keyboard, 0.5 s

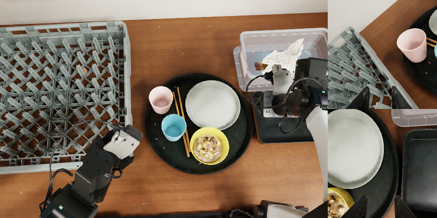R 280 728 298, -21 91 35, 98 21 6, 27. L -113 676 211, 22 41 89, 79 45 -41, 23. Camera 885, 0 93 37, 100 0 0

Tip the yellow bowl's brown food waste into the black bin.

R> a41 f17 s47 k2 q10 L> x1
